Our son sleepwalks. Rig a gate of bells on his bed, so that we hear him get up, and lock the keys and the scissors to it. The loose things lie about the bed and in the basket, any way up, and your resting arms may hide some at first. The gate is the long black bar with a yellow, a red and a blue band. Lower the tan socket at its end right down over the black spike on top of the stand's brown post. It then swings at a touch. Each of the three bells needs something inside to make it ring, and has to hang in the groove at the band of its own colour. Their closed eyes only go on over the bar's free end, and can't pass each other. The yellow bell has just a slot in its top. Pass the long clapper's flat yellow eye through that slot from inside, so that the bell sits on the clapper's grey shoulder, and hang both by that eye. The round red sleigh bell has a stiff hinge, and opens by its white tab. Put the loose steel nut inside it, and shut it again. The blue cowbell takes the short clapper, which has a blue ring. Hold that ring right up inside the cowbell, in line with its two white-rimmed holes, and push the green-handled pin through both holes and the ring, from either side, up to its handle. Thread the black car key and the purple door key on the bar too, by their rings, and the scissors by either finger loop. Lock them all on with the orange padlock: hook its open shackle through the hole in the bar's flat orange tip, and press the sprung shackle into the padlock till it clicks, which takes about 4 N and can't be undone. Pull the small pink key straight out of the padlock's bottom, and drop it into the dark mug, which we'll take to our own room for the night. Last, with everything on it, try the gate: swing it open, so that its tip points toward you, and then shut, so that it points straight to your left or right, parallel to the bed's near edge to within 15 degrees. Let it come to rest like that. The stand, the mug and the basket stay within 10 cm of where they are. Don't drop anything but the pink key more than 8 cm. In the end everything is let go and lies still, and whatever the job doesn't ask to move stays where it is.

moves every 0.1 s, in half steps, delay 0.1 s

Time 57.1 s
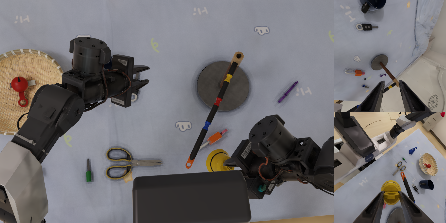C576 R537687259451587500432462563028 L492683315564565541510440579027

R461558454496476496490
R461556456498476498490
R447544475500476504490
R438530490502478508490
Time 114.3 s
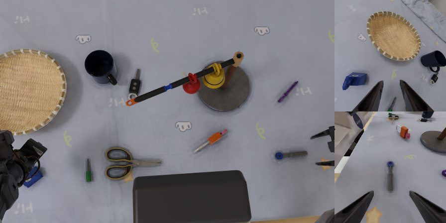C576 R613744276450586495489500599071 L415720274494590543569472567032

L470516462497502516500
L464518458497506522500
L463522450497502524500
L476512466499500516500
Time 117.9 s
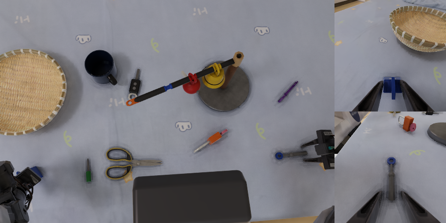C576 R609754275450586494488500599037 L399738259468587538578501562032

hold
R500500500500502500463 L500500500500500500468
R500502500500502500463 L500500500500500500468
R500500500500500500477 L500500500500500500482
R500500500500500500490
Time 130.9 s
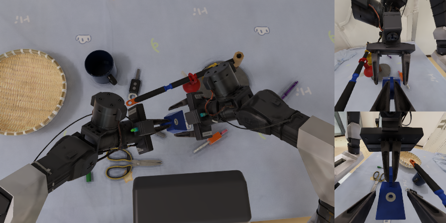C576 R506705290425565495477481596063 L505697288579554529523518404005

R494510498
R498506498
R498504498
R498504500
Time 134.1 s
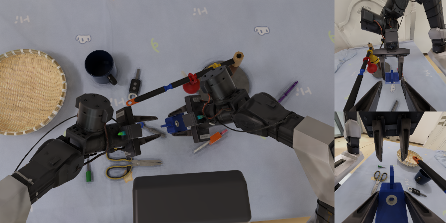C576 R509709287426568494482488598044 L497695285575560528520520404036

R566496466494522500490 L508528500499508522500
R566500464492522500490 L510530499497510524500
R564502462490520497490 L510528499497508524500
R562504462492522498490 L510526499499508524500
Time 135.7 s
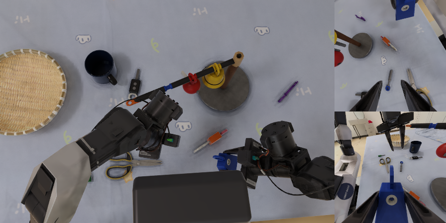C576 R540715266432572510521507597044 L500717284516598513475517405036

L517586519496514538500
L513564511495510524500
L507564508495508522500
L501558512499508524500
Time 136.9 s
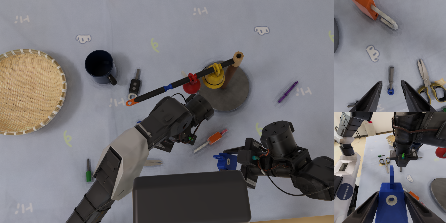C576 R540715266431572510522507597044 L501740289481597511459503409036

L500522500500504506500
L498524500500504508500
L498518500500502506500
L502512500
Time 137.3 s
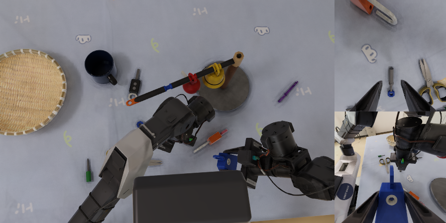C576 R540715266431572510522507597044 L501743290477597512457501410036

L500508498
hold
hold
hold
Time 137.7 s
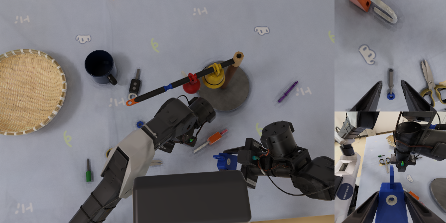C576 R540715266431572510522507597044 L501744289477597512457500410036

hold
L498514502500502502500
L496528506502502504500
L492534504
L490530501500502504500
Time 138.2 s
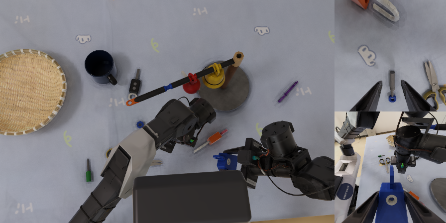C576 R540715266431572510522507597044 L502748290476596513456501410036

L488522503
L492516506
L492514504
L492516504
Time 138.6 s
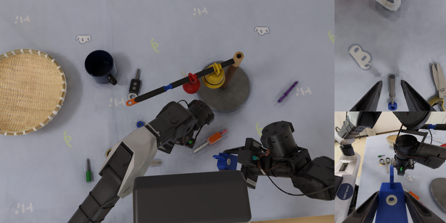C576 R540715266431572510522507597044 L500752290475596513455501411036

L492516504
L494514504
L494510502
L496506500
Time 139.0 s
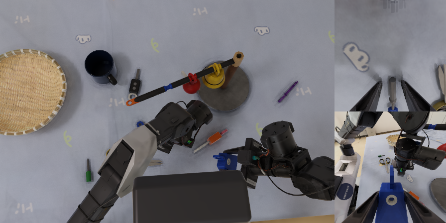C576 R540715266431572510522507597044 L500754291475596513455501411036

L496502502
hold
L496502502
L496502500
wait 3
L500500500500502500465
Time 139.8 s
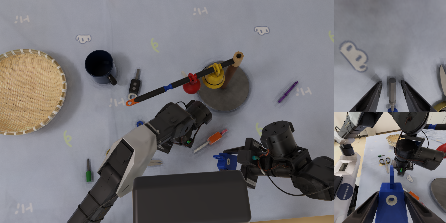C576 R540715266431572510522507597044 L499754291475596513455500411036

L500500500500502500465
L500500500500500500478
L500500500500500500490
L500500500500500500490
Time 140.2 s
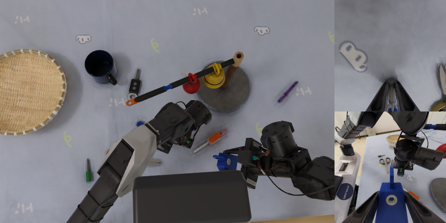C576 R540715266431572510522507597044 L499754291475596513455500411011

L500500500500500500490
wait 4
L502478500
L504456498
L508442500
L512440497
L512464499
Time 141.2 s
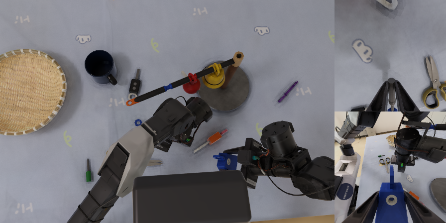C576 R540715266431572510522507597044 L499743291474596513455500411011

L510496497
L504512496
L502510496
L502504498
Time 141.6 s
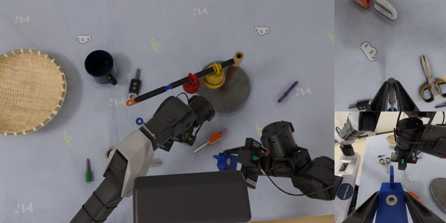C576 R540715266431572510522507597044 L500742291475596513455501411011

L500502496
L500502496
hold
hold
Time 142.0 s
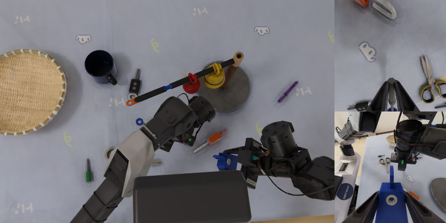C576 R540715266431572510522507597044 L500743290474596513455500411011

hold
L502496502
hold
hold
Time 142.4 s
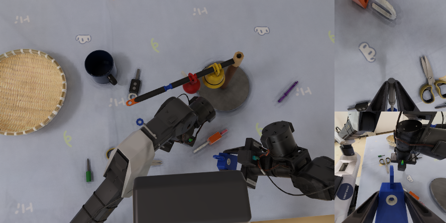C576 R540715266431572510522507597044 L500742291475596514455501411011

hold
L498504498
hold
hold
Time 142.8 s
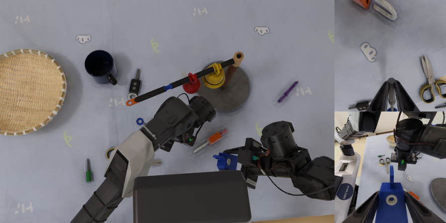C576 R540715266431572510522507597044 L500743290475596513455500411011

hold
hold
hold
hold
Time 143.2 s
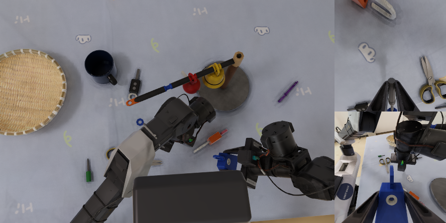C576 R540715266431572510522507597044 L500743290474596513455500411011

hold
hold
hold
hold
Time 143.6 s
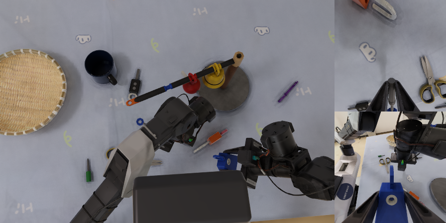C576 R540715266431572510522507597044 L500743290474596513455500411011

R488492501486506503490 L510472499499496486490
R476484501474512504490 L518444495498490472490
R478486503480508505490 L512442499501492476490
R476490499478508503490 L508430496504492474490
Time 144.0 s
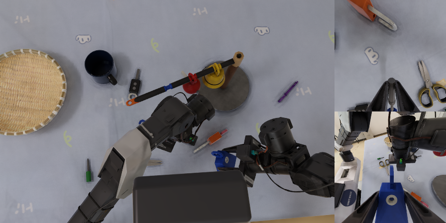C576 R537713267430571508527516595044 L502739290484598511458503409011

R474488496470512502490 L511426489500492468490
R476490497478508503490 L507440490499494476490
R476490497476510503490 L503430490502494472490
R472486494468514502490 L507428482500492466490
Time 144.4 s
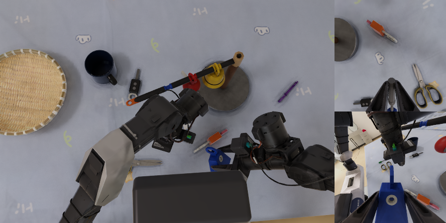C576 R533710267429570502535532588044 L505728288501599511463510408011

R478490499478508501490 L499446486499494476490
R478492499478508501490 L499442490502492474490
R476490495468514502490 L501444484500490466490
R470484498464516504490 L493444480500490462490
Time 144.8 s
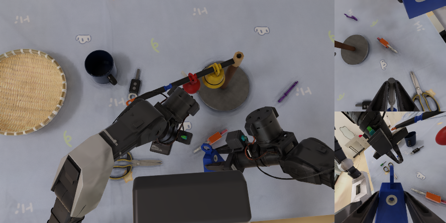C576 R529707267428569496542548577044 L507718284520598510470516406011

R472486498464516504490 L489436483502488460490
R472488500464516504490 L485440483502486460490
R474490500464516504490 L485446483502486462490
R474492502464518504490 L481450485502486462490
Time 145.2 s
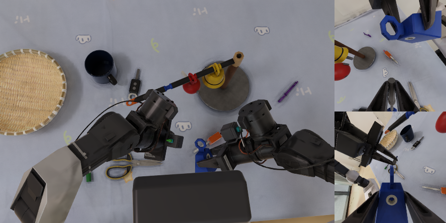C576 R524703267424564489549567556044 L507709281544589512483522404011

R474492502464518502490 L483450487502486462490
R474492502466516502490 L479452491502486462490
R474492502466516504490 L478452493502486462490
R476494503464516504490 L476450499500486462490
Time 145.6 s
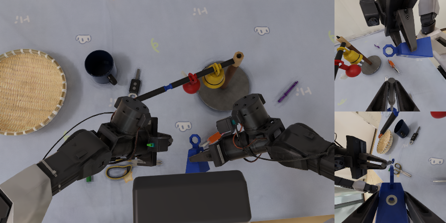C576 R519700268421559484553579530044 L505700278565574517498524403011

R478494505464516504490 L476448501502488462490
R478494507464516504490 L474444506502486462490
R478492507464516504490 L474440506500486462490
R478492507464516504490 L471432512500488462490
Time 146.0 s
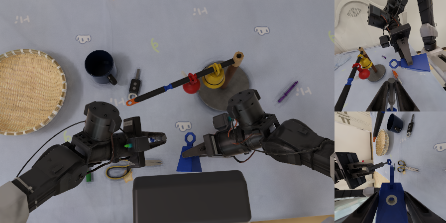C576 R514697269416551479552585498044 L501689279582552524515521403011

R478492507464514504490 L469428516502490462490
R480494507466512504490 L467426518502490466490
R482494507468512502490 L467428516500492468490
R488498505476508501490 L473440514499494476490
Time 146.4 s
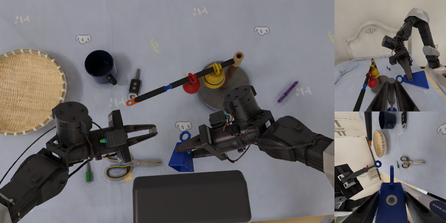C576 R511694270413543476548583472044 L496675281591530528525515404011

R488496503478506503490 L473442512499496478490
R488494505476508503490 L473434508499498476490
R488494507476508501490 L469426508500496474490
R486492507474508500490 L474422500502496474490
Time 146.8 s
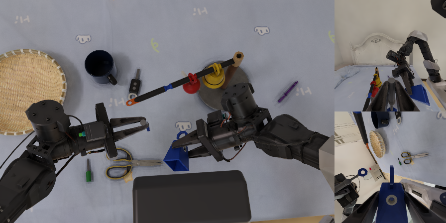C576 R509692271411538475546579459044 L492665283594517529528508404011

R486490507472508502490 L476420495504496472490
R486492505474506502490 L481426489504498474490
R486490505472506502490 L487432481504496472490
R484488507466506502490 L493430476506494466490
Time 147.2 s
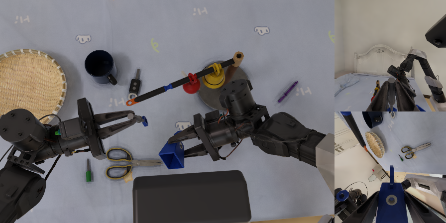C576 R506689272409531473541568439044 L488648282595496532532501405011

R488492505476504501490 L497452480505496478490
R486492507476504501490 L501482488502500492490
R484484507466506500490 L500498496
R481480511462506502490
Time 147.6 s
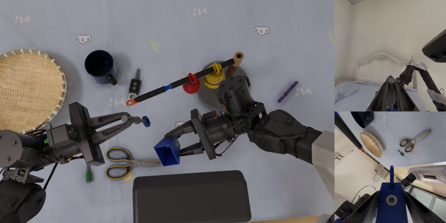C576 R503686274407525471538553424044 L487642279593486533534500406011

R481478511460504502490
R481478513460502502490
R479478515462502500490
R479480517464502500490
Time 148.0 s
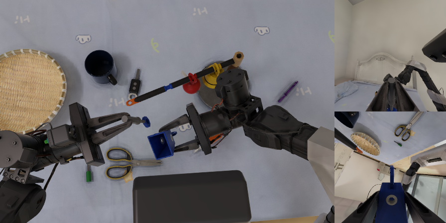C576 R500680276406516469535529411044 L487642279593486533534500406011

R481484515470502500490
R485488513476500501490
R490496507486500501490
R492498507490500499490
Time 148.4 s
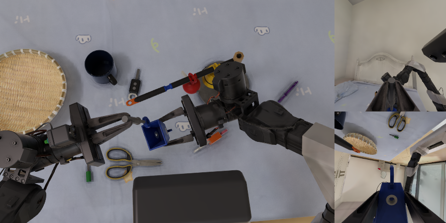C576 R498676279406510468533515407044 L487642279593486533534500406011

R492498506486498499490
R492494507484498499490
R489496509484500499490
R489496509486500501490
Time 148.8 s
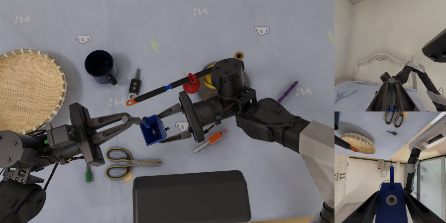C576 R496674281406507467533505406044 L487642279593486533534500406011

R492498506488498501490
R496502502494498500490
R498504502
R498504500
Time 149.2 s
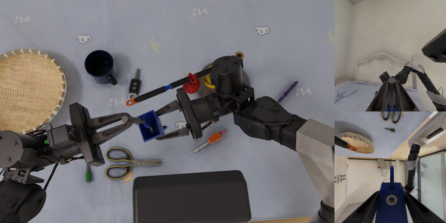C576 R495673281406505466534501406044 L487642279593486533534500406011

R498506500
R498506500
R498506500
R500504498
R500504498
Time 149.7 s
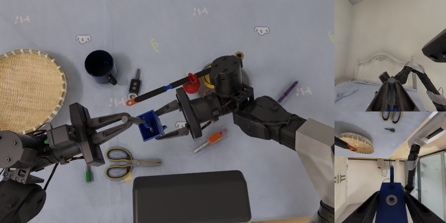C576 R495674281406505466534501406044 L487642279593486533534500406011

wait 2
L502518496500502498490
L502536492500502496490
L508552498
L512552505
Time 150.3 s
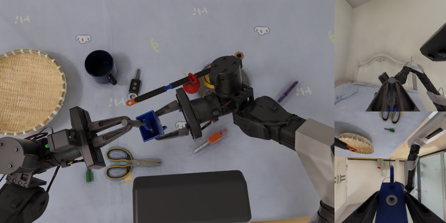C576 R495674281406505466534500406044 L487646278593483533534501406011

L512542507
L510534505
L508528504
L508526506
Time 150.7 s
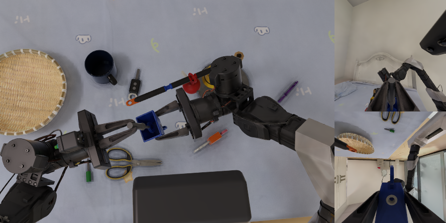C576 R495674281406505466534500406044 L489651278593483532533500406011

L506524506
L506518504
L506518504
L506518504
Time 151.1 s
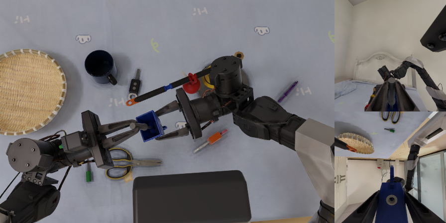C576 R495674281406505466534500406044 L490654278593483532533500406011

L506520504
L504516504
L502508502
L502504502
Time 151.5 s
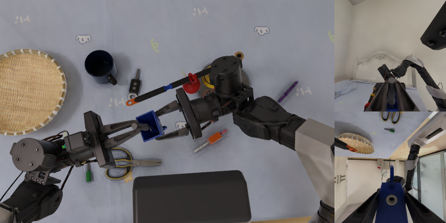C576 R495674281406505466534500406044 L490656279593484532533500406011

L502504502
L502504502
L502504502
hold
hold
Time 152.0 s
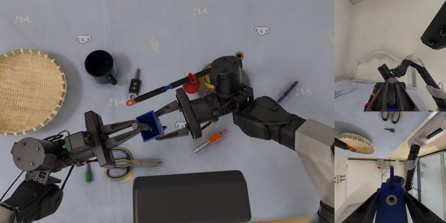C576 R495674281406505466534500406044 L490656279593484532533500406011

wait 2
L502506500498498500490
L502512502
L502510500
L502506500
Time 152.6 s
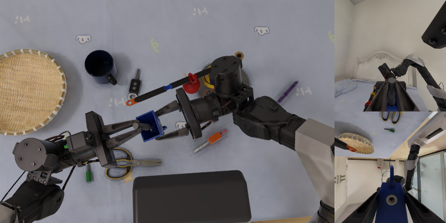C576 R495674281406505466534500406044 L491658279593484533534499406011

hold
hold
L500500500500500500528
L500500500500500500528
L500500500500500500522
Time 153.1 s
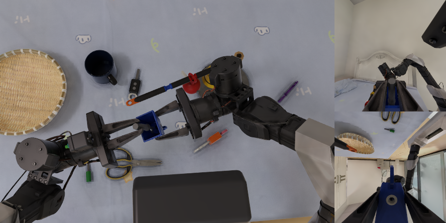C576 R495674281406505466534500406044 L491658279593484533534499406025

hold
hold
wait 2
L471504490
L443510481
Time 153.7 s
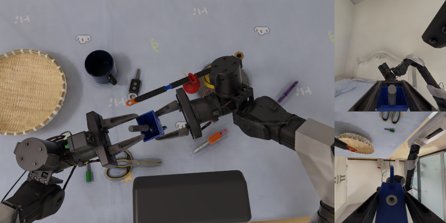C576 R495674281406505466534500406044 L490658279593484533533499406038

L441510484
L461520490492486507500
L476538493477480511500
L479546483471478512500
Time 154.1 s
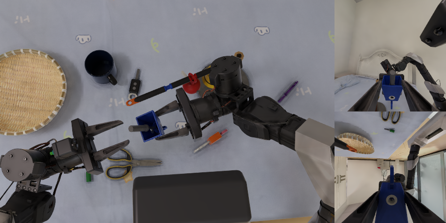C576 R495674281406505466534500406044 L482664277591491540539492408038

L479548479473480514500
L479552479475480515500
L479552481477480515500
L479556485475480515500
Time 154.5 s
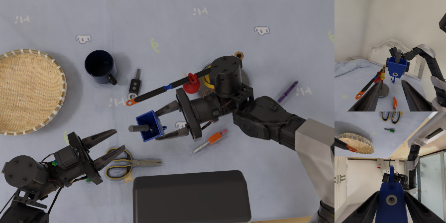C576 R495674281406505466534500406044 L478676274584510554555480419038

L479556489475480515500
L476556495475480517500
L476558499475480517500
L474556500475478515500
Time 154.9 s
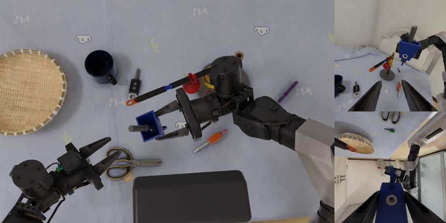C576 R495674281406505466534500406044 L474687274574528561567473431038

L474558500473478514500
L474562498471480514500
L474562496471480514500
L470564492471480514500
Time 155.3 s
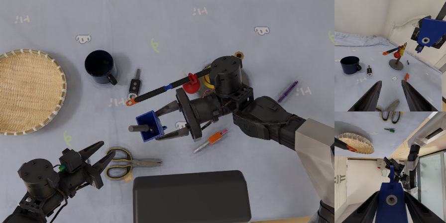C576 R495674281406505466534500406044 L467701274558549565581470450038

L471564488471482514500
L469564484471480516500
L467566482469480516500
L467564476469480516500
